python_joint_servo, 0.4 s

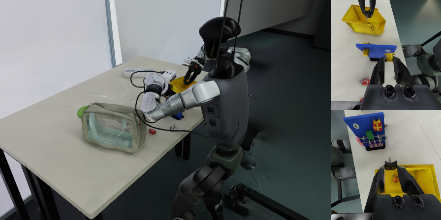R joints -43 -82 36 10 44 13 70, 283 -202 114, 17 66 -73, 96 -28 -2, 25. L joints -62 47 -37 -22 -35 55 -60, 231 -8 136, -11 -73 -67, -99 12 3, 15. Camera -434 949 760, 51 -69 -52, -80 -60 0
right.servo_j([-0.754, -1.433, 0.634, 0.169, 0.761, 0.219, 1.230])
right.gripper.move(0.025)
left.servo_j([-1.073, 0.829, -0.649, -0.385, -0.608, 0.962, -1.047])
left.gripper.move(0.015)

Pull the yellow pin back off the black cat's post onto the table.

right.servo_j([-0.972, -1.302, 0.739, 0.520, 0.477, 0.214, 1.372])
right.gripper.move(0.014)
left.servo_j([-0.858, 0.882, -0.609, -0.468, -0.578, 0.918, -0.894])
left.gripper.move(0.000)
